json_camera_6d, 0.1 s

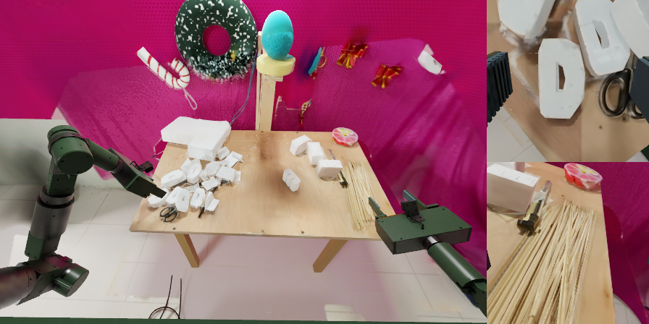R 408 105 586, 2 -45 89, 96 -25 -15, 86. L -278 79 656, 26 44 86, 74 47 -47, 70. Base. Head 0 46. Camera 608, 0 -70 -72
{"right": {"position": [0.408, 0.105, 0.586], "rotation": [-0.293, -0.855, -0.427, 0.956, -0.254, -0.149], "gripper": 0.086}, "left": {"position": [-0.278, 0.079, 0.656], "rotation": [0.617, -0.760, 0.206, 0.742, 0.474, -0.474], "gripper": 0.070}, "base": [0.000, 0.000, 0.000], "head": [0.000, 0.799]}

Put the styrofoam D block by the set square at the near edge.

{"right": {"position": [0.408, 0.105, 0.586], "rotation": [-0.294, -0.856, -0.426, 0.956, -0.254, -0.150], "gripper": 0.086}, "left": {"position": [-0.279, 0.082, 0.659], "rotation": [0.615, -0.762, 0.203, 0.742, 0.474, -0.474], "gripper": 0.057}, "base": [0.000, 0.000, 0.000], "head": [0.000, 0.798]}
